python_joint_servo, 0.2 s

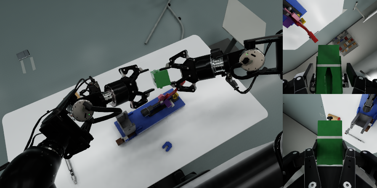R joints 106 -51 -26 108 58 2 -5, 409 -64 286, 46 72 -52, -80 9 -59, 51. L joints -93 28 27 -71 -63 -40 22, 429 -13 271, 14 -93 -33, 80 -9 60, 70. Camera 136 167 847, 40 -20 -89, -45 -89 0
right.servo_j([1.845, -0.886, -0.457, 1.888, 1.017, 0.033, -0.095])
right.gripper.move(0.051)
left.servo_j([-1.617, 0.497, 0.467, -1.245, -1.101, -0.704, 0.378])
left.gripper.move(0.070)

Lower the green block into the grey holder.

right.gripper.move(0.012)
left.servo_j([-1.596, 0.529, 0.420, -1.252, -1.080, -0.689, 0.412])
